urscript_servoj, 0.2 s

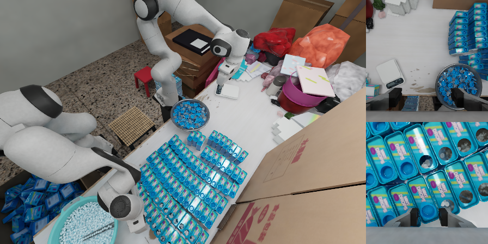R joints -11 13 10 -145 -6 158 -17, 458 -330 105, 0 0 -100, 92 -40 0, 34. L joints 8 -27 15 -146 7 119 62, 360 491 341, -1 -2 -100, 2 -100 2, 78. Camera 623 -193 957, -36 39 -85, 74 68 0
servoj([-0.1842, 0.2306, 0.1711, -2.5340, -0.1095, 2.7595, -0.2943]) # right
rq_move(145) # right
servoj([0.1473, -0.4712, 0.2664, -2.5495, 0.1224, 2.0754, 1.0817]) # left
rq_move(0) # left

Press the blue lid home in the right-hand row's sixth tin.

servoj([-0.1610, 0.2114, 0.1509, -2.5399, -0.0862, 2.7480, -0.1410]) # right
rq_move(164) # right
